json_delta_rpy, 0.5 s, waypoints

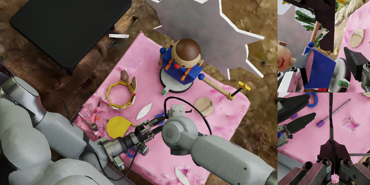R 344 -19 191, 13 -2 -99, 66 -74 10, 4. L 357 40 159, 93 -35 -10, -24 -38 -89, 47. Camera 158 -1 1275, 20 16 -97, 64 -77 0

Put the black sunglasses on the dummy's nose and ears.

{"right": {"position": {"x": 7.0, "y": 4.5, "z": -0.6}, "rotation": {"roll": -1.8, "pitch": -0.9, "yaw": 0.0}, "grip": 0.00}, "left": {"position": {"x": -0.3, "y": 0.1, "z": -0.2}, "rotation": {"roll": 0.0, "pitch": -0.1, "yaw": -0.1}, "grip": 0.48}}
